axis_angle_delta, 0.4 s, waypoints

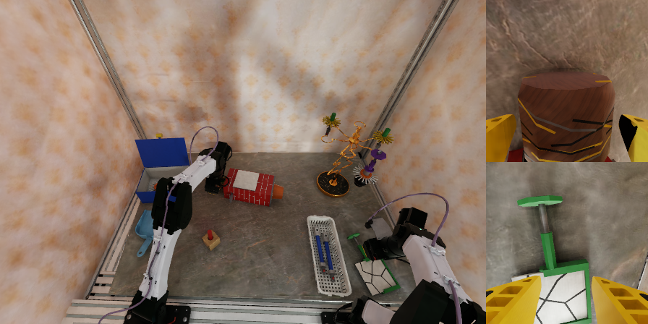R 210 -422 83, 28 -10 -95, 17 -97 15, 45. L 526 186 56, 35 17 -92, 93 -15 33, 92. Camera -86 24 823, 69 3 -72, 4 -100 -1

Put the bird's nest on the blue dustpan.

right position: 0.0 0.0 0.0; gripper: 4.5
left position: 0.2 0.4 -1.1; rotation: -0.57 0.01 -0.82 1.0; gripper: 9.2
